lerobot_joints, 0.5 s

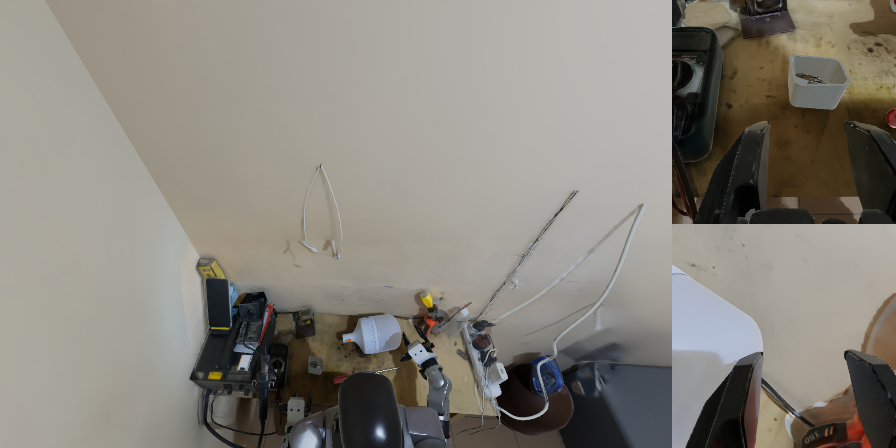R joints 9 -11 -20 -38 -11 15 38, 281 -192 163, 95 27 -16, 32 -80 51, 41. L joints 68 5 5 -50 -9 -1 -21, 119 171 93, 90 -10 -43, -11 -99 0, 36. Camera -97 63 1097, 69 -1 -72, -3 -100 -1
{"right_j1.pos": 9.3, "right_j2.pos": -11.2, "right_j3.pos": -20.4, "right_j4.pos": -37.7, "right_j5.pos": -10.6, "right_j6.pos": 14.9, "right_j7.pos": 38.3, "right_grip.pos": 50, "left_j1.pos": 68.2, "left_j2.pos": 4.9, "left_j3.pos": 5.1, "left_j4.pos": -50.2, "left_j5.pos": -8.6, "left_j6.pos": -0.8, "left_j7.pos": -21.0, "left_grip.pos": 44}

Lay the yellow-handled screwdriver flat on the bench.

{"right_j1.pos": 4.1, "right_j2.pos": -5.0, "right_j3.pos": -31.0, "right_j4.pos": -29.9, "right_j5.pos": -6.1, "right_j6.pos": 6.9, "right_j7.pos": 27.8, "right_grip.pos": 66, "left_j1.pos": 68.2, "left_j2.pos": 4.9, "left_j3.pos": 5.1, "left_j4.pos": -50.2, "left_j5.pos": -8.6, "left_j6.pos": -0.8, "left_j7.pos": -21.0, "left_grip.pos": 45}
